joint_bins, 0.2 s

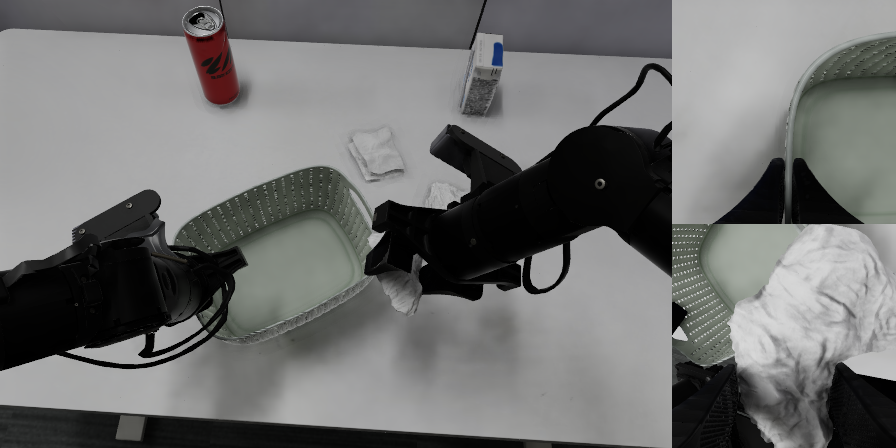R joints 34 83 -62 28 58 27, 217 -56 206, 1 52 -85, -10 -85 -52, 46. L joints -51 78 -41 26 48 -96, 212 158 123, 34 5 -94, 51 -85 14, 3. Camera 24 -12 678, 45 3 -89, 8 -100 0

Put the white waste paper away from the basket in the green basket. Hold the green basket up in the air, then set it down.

122 154 107 172 139 112 5 128 128 128 128 128 128 0
